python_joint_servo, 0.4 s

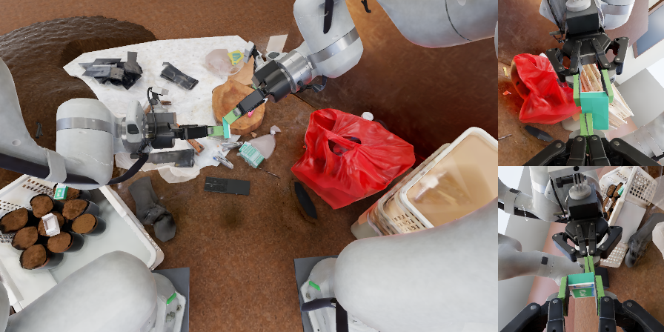R joints -27 27 32 -122 50 96 -78, 410 12 376, -48 84 -25, 49 2 -87, 33. L joints 36 22 -25 -145 -76 98 110, 392 42 352, 3 -100 -2, -58 -4 81, 0. Camera 69 15 883, 38 -7 -92, -8 -100 5
right.servo_j([-0.477, 0.469, 0.556, -2.132, 0.873, 1.681, -1.366])
right.gripper.move(0.033)
left.servo_j([0.625, 0.383, -0.437, -2.533, -1.333, 1.703, 1.920])
left.gripper.move(0.000)

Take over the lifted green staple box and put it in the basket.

right.servo_j([-0.470, 0.477, 0.558, -2.128, 0.875, 1.716, -1.362])
right.gripper.move(0.000)
left.servo_j([0.632, 0.411, -0.412, -2.507, -1.274, 1.660, 1.898])
left.gripper.move(0.040)
